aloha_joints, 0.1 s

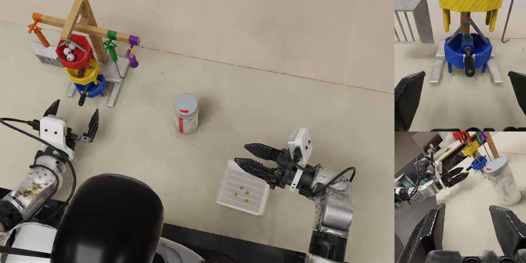R joints -20 -56 -5 4 60 42 74, 258 -139 151, 20 98 -10, 82 -22 -54, 44. L joints 6 54 -21 -9 -48 -19 20, 307 230 57, 99 -1 -16, -1 -100 -1, 82. Camera -22 -115 992, 34 8 -94, 24 -97 0
[0.106, 0.948, -0.368, -0.159, -0.830, -0.324, 0.352, 1.00, -0.351, -0.977, -0.084, 0.065, 1.042, 0.735, 1.287, 0.54]

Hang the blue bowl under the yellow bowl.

[0.435, 1.130, -0.217, -0.479, -0.863, -0.414, 0.449, 1.00, -0.351, -0.977, -0.084, 0.065, 1.042, 0.735, 1.287, 0.54]
